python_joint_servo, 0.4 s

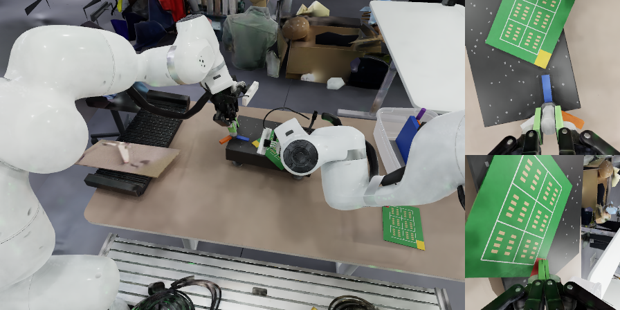R joints 13 6 27 -129 -76 143 21, 529 -74 110, 71 -11 -70, 69 -11 72, 0. L joints 12 11 -32 -108 -16 120 92, 556 148 150, -8 -33 -94, -98 21 1, 19. Camera -113 37 798, 64 11 -76, 17 -99 0
right.servo_j([0.226, 0.102, 0.477, -2.243, -1.321, 2.500, 0.363])
right.gripper.move(0.000)
left.servo_j([0.203, 0.194, -0.553, -1.888, -0.271, 2.090, 1.600])
left.gripper.move(0.019)

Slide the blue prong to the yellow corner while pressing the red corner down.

right.servo_j([0.204, -0.124, 0.424, -2.396, -0.880, 2.600, -0.047])
right.gripper.move(0.040)
left.servo_j([0.058, 0.321, -0.555, -1.686, -0.164, 2.079, 1.340])
left.gripper.move(0.000)
